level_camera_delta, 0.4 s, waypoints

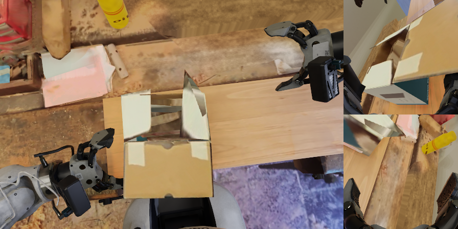R 198 510 218, -87 50 -1, -33 -56 76, 120. L -100 587 24, 96 0 28, 24 56 -79, 119. Camera 801, 0 98 20, 100 0 0

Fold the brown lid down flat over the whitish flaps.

R500500500500500500500 L502414532499502510501
